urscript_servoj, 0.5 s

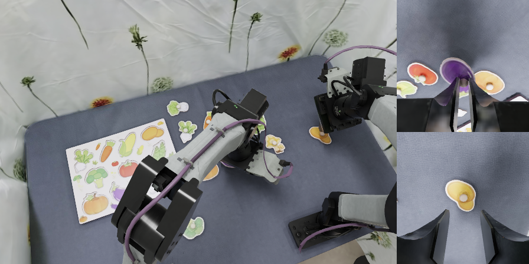R joints -26 76 44 -35 -7 -24, 239 -359 69, 41 -7 -91, -3 -100 6, 43. L joints -53 113 86 -58 15 86, 225 -67 64, -16 -22 -96, -65 76 -7, 12. Camera -13 106 822, 41 -13 -90, -31 -95 0
servoj([-0.4519, 1.3247, 0.7759, -0.6156, -0.1195, -0.4107]) # right
rq_move(128) # right
servoj([-0.9290, 1.9709, 1.4960, -1.0073, 0.2593, 1.5070]) # left
rq_move(219) # left

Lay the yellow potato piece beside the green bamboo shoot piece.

servoj([-0.4479, 1.5554, 0.8026, -0.5647, -0.1211, -0.4298]) # right
rq_move(126) # right
servoj([-0.9127, 2.1478, 1.5986, -1.0550, 0.2774, 1.6919]) # left
rq_move(255) # left
